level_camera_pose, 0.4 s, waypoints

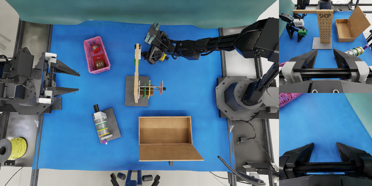R 29 749 369, -65 67 36, 43 -6 90, 60. L -208 521 137, 90 44 -3, -3 0 -100, 42. Camera 771, 1 98 19, 100 -1 0
R507687342435567536543494590060 L448630284590544497497500400042

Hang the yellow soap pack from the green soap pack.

R515682341472594521549494587060 L448630284590544497497499400042
